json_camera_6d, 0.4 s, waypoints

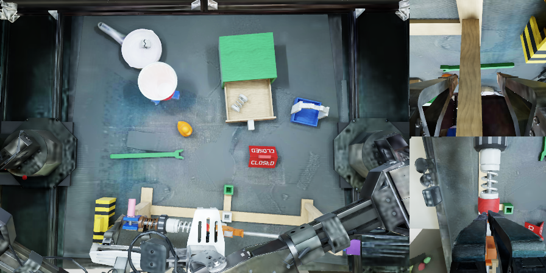R -9 211 609, -19 6 98, 5 -100 7, 0. L -181 212 739, 4 -60 80, -100 -6 1, 48. Camera 846, -2 -7 -100
{"right": {"position": [-0.009, 0.211, 0.609], "rotation": [-0.981, -0.060, -0.184, 0.047, -0.996, 0.073], "gripper": 0.000}, "left": {"position": [-0.181, 0.212, 0.739], "rotation": [-0.042, 0.794, 0.606, -0.998, -0.060, 0.010], "gripper": 0.048}}

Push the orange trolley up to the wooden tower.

{"right": {"position": [-0.009, 0.211, 0.609], "rotation": [-0.981, -0.060, -0.184, 0.047, -0.996, 0.073], "gripper": 0.000}, "left": {"position": [-0.177, 0.210, 0.735], "rotation": [-0.019, 0.794, 0.607, -0.998, -0.052, 0.036], "gripper": 0.000}}
